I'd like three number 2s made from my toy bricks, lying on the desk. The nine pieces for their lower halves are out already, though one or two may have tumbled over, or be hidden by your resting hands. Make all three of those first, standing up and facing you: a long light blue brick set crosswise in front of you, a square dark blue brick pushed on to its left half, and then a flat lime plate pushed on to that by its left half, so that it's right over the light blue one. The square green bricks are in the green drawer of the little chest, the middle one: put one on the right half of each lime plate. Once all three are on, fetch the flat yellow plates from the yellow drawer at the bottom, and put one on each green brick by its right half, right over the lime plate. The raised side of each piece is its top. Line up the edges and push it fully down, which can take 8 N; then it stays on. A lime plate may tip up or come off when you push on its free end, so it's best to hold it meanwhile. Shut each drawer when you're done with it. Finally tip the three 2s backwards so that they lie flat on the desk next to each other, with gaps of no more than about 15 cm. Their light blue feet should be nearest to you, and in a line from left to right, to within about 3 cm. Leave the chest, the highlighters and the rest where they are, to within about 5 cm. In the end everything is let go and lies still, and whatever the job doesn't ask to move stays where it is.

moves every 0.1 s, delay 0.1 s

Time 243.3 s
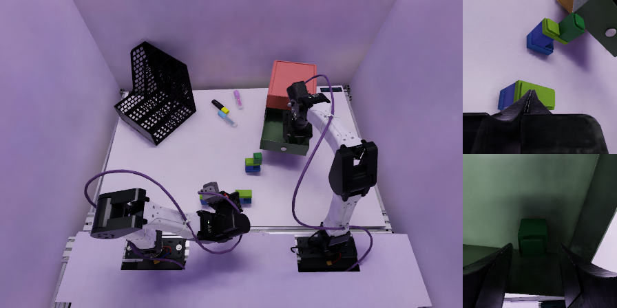C558 R557709393502595531600499495053 L500716343516525596579439502000

R500500506
R500500506
R500500505
R500500504
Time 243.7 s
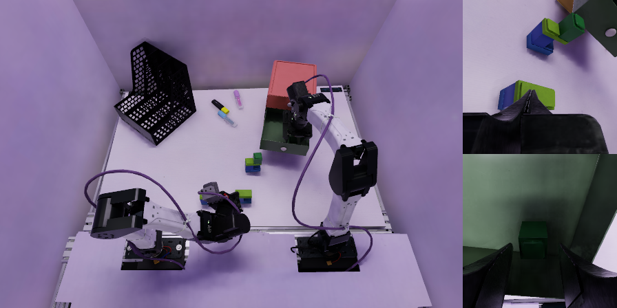C558 R557709394502595533600500495053 L500716343516525596579439502000

R499500502
hold
hold
hold
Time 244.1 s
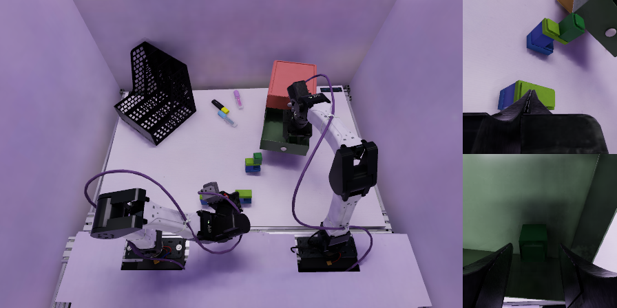C558 R557709395502594534600500495053 L500716343516525596579439502000

hold
R500500500499499500465
R500500500499499500465
R500500500499500500473
R500500500500500500488
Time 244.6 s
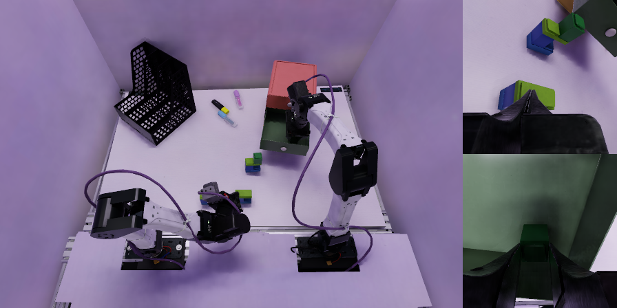C558 R556709395501594534600500495031 L500716343516525596579439502000

R500500500500500500487
R500500500500500500487
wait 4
R500495499
R500491498
R500485497
R500479498
R499473498
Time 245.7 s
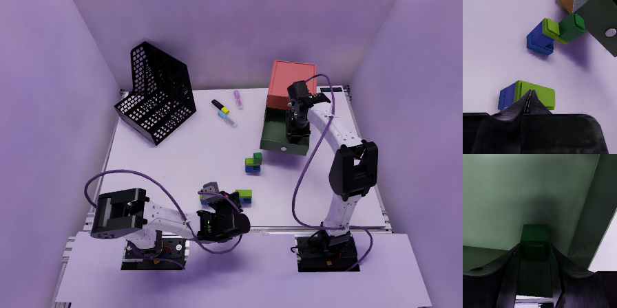C558 R557708394501595533600500496031 L500716343516525596579439502000

R499471498
R500471496
R499471494
R499471494
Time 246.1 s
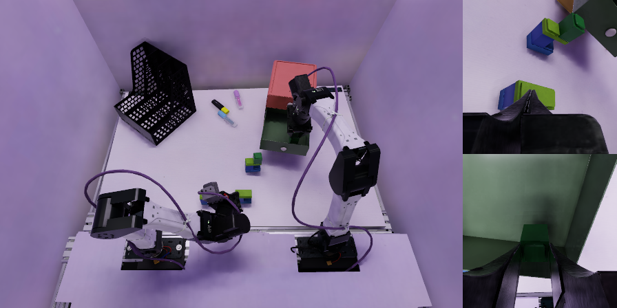C558 R557701395501594534600500496031 L500716343516525596579439502000

R499472493
R499471492
R499473492
R494472488
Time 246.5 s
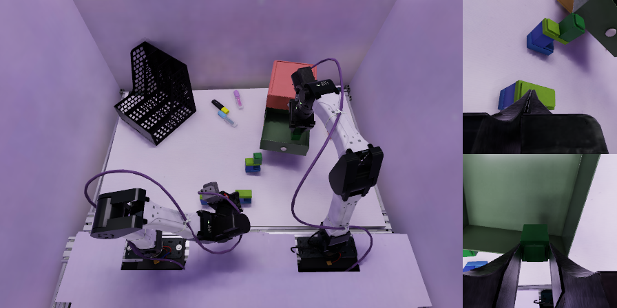C558 R557692394501594535600501496031 L500716343516525596579439502000

R489472484
R479479474
R471487466498500500490
R469494463
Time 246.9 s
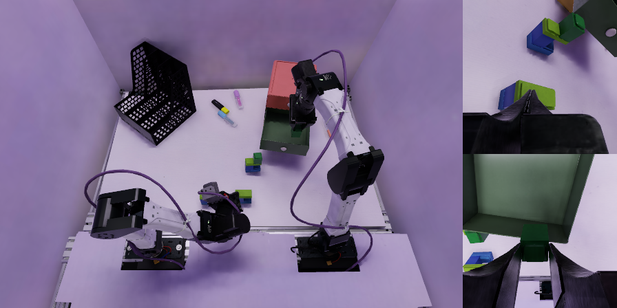C558 R554686391500594535600501497031 L500716343516525596579439502000

R471493461
R474489461502504500490
R474488462504504500490
R473489461504504500490
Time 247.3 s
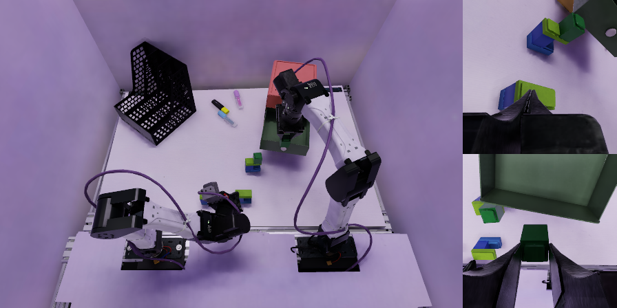C558 R542686380498595531600501501030 L500716343516525596579439502000

R473491462503504500490
R474493464503505500490
R475494464503506500490
R475496463503506499490
